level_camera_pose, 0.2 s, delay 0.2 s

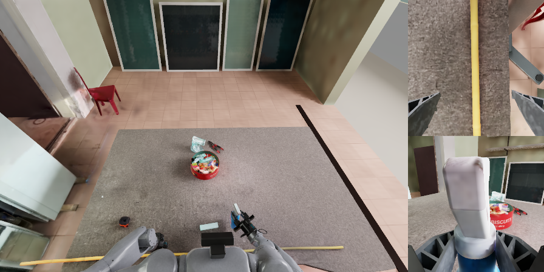R 193 1103 438, -53 9 85, 85 -1 53, 30. L -232 1225 255, 21 98 0, 2 0 -100, 82. Camera 1326, 1 72 69, 100 -1 0
R548776359447509585585499553030 L442806314521598500502500400082

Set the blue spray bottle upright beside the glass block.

R548779359448509585585500553000 L442806314520598500503500400082
